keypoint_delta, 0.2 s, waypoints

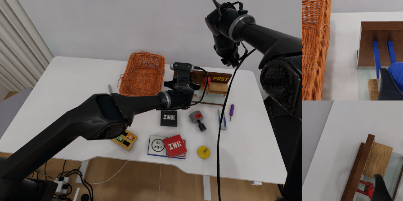R 288 419 471, 47 85 26, 28 13 -95, 36. L 133 555 478, 11 57 81, 99 1 -14, 26. Camera 681, 0 83 56, 100 0 0

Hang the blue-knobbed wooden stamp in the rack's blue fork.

R500500499497499506500501497 L500500508488500502512500498
